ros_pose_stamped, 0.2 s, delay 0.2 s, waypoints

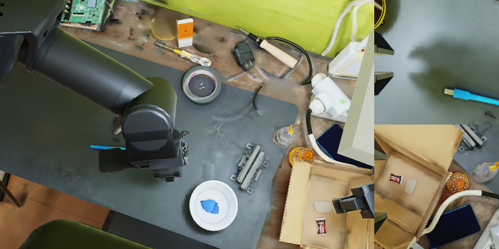R 312 -323 179, 0 1 -100, 61 -79 0, 69. L 265 52 73, 10 -8 -99, 90 43 6, 23. Camera 157 -23 873, 25 10 -96, 36 -93 0
right_pose: {position: {x: 0.3121, y: -0.3232, z: 0.1793}, orientation: {x: -0.947, y: -0.322, z: -0.002, w: 0.003}}
right_gripper: {position: 0.0693}
left_pose: {position: {x: 0.2652, y: 0.0523, z: 0.0732}, orientation: {x: 0.534, y: 0.843, z: -0.006, w: 0.062}}
left_gripper: {position: 0.0234}

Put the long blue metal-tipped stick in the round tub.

right_pose: {position: {x: 0.3123, y: -0.3229, z: 0.1795}, orientation: {x: -0.947, y: -0.321, z: 0.001, w: 0.002}}
right_gripper: {position: 0.0703}
left_pose: {position: {x: 0.2690, y: 0.1555, z: 0.0471}, orientation: {x: 0.590, y: 0.807, z: 0.000, w: 0.026}}
left_gripper: {position: 0.0237}
